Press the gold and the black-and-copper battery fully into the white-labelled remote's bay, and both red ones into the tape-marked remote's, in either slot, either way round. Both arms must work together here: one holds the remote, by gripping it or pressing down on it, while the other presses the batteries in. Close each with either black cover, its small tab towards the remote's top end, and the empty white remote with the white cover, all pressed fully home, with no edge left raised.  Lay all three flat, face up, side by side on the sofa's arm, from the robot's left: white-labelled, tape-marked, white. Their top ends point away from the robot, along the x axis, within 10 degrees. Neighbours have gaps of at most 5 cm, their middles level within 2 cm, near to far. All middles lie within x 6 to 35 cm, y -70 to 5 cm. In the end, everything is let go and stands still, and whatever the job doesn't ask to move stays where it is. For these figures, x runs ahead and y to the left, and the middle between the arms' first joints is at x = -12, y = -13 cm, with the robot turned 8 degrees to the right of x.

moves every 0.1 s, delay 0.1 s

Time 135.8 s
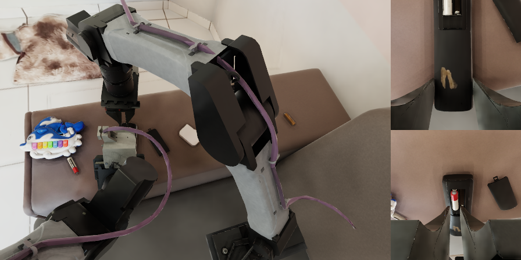C562 R477634319500600505600500504012 L480644290495568574600500507046

R500511494496498499500 L501502499
R500506496497499500500 L501502499
R501504498 L501502499
R501503499 L501502499
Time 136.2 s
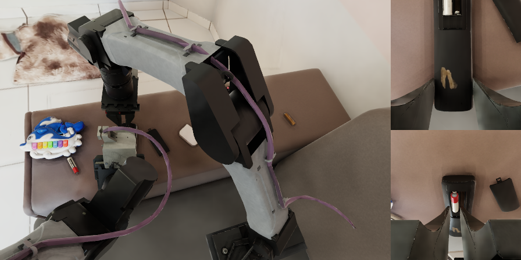C562 R477637318500600502600500506012 L480644290495568574600500507046

R501502499 L501502499
R501502499 L501502499
L501502499
R501501499 L501502499
L501502499
L501502499
L501502499
L501502499
L501502499
R500503498500500500494 L501502499
R499505496500499500494 L501502499
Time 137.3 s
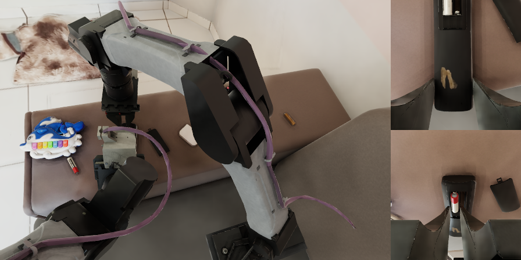C562 R477637317500600501600500506010 L480644290495568574600500507046

R498507496 L501502499
R496508499 L501502499
R499514498500499499500 L501502499
R502518497499499496500 L501502499
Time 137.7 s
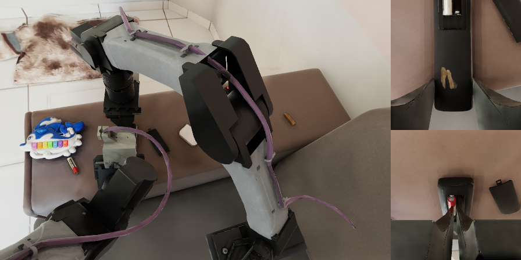C562 R478640317501600500600499507003 L480644290495568574600500507046

R508528495498499493500 L501502499
R514538492496499490500 L501502499
R519545490496499487500 L501502499
R525553487494499484500 L501502499
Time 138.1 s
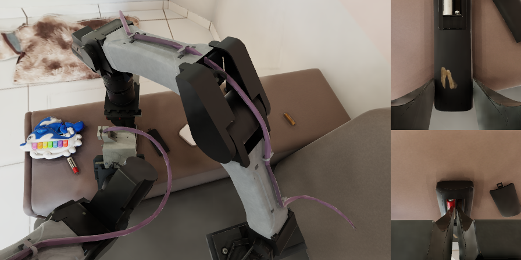C562 R478641316502600499600498507003 L480644290495568574600500507046

R525554487494499484500 L501502499
R525555487494499484500 L501502499
R523552488495499485500 L501502499
R521548489495499486500 L501502499
R512530493497499491500 L501502499
R503512497500499496500 L501502499
R499497496501499499500 L501502499
R496481494501499502500 L501502499
R496478493 L501502499
R495475492502499502500 L501502499
R492477497503499504500 L501502499
R491477500504500505500 L501502499
R491477502505500506500 L501502499
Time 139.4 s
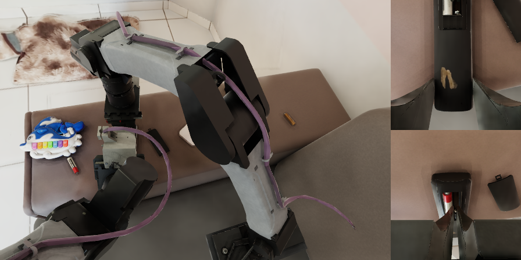C562 R479641314505600496600495508003 L480644290495568574600500507046

R491478502505500505500 L501502499
R491478502505501505500 L501502499
R491478502504501505500 L501502499
R492481503504500505500 L501502499
R494487503503500503500 L501502499
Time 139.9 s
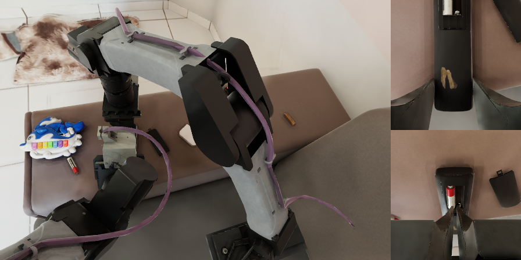C562 R478637314503600499600498507003 L480644290495568574600500507046

R496494502 L501502499
R498498501 L501502499
L501502499
L501502499
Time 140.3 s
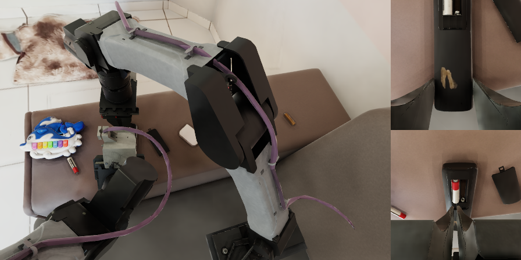C562 R476635314500600500600500507003 L480644290495568574600500507046

L501502499
L501502499
L501502499
R493502496501496500519 L501502499
R486502491502492501519 L501502499
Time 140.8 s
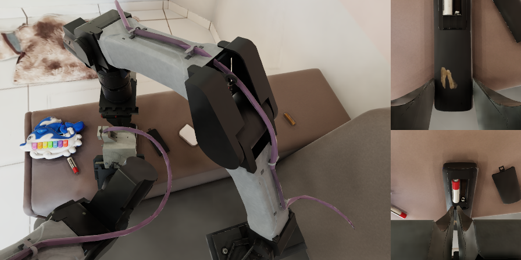C562 R476635314500600501600500507007 L480644290495568574600500507046

R465504475506481502510 L501502499
R450507462509472502500 L501502499
R438510455511465502500 L501502499
R438517454511463501500 L501502499
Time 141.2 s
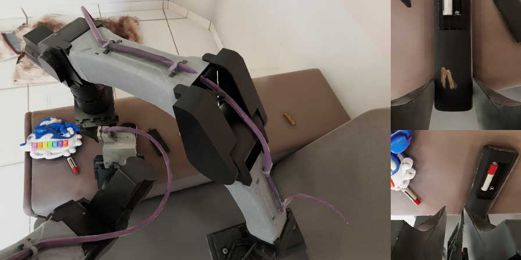C562 R463631304494600507596504527022 L480644290495568574600500507046

R458524469509471498500 L501502499
R476525483507480496500 L501502499
R491522498505489496500 L501502499
R498519507504495496500 L501502499
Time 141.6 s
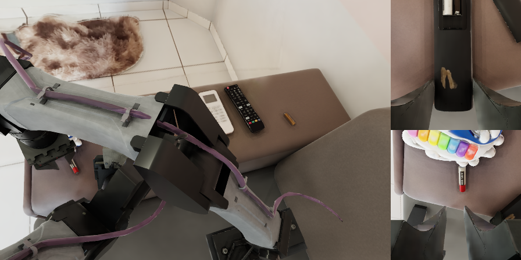C562 R447632290487598513583504555022 L480644290495568574600500507046

R501519509502497496500 L501502499
R501519508501498496500 L501502499
R502520507501499496500 L501502499
R503521507501499496500 L501502499
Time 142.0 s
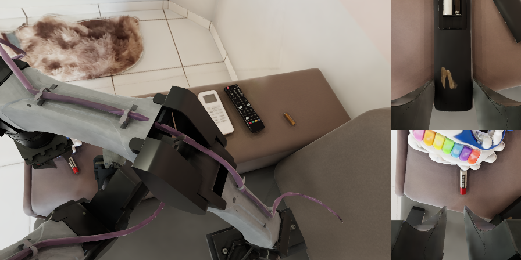C562 R446632291487598514582503557022 L480644290495568574600500507046

R504518505500499496500 L501502499
R504511503 L501502499
R503506502 L501502499
R502502502 L501502499
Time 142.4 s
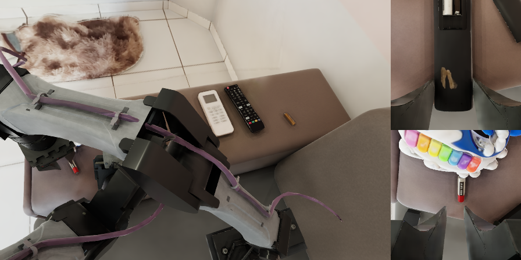C562 R447636292490598514581500558022 L480644290495568574600500507046

L501502499
L501502499
L501502499
L501502499
R503503501 L501502499
R506505502500502500500 L501502499
R508509502 L501502499
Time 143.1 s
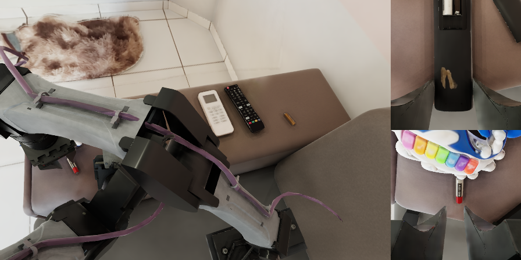C562 R447637293490598515581499558022 L480644290495568574600500507046

R509508500 L501502499
R505505499 L501502499
R501502499 L501502499
R499501500501500503500 L501502499
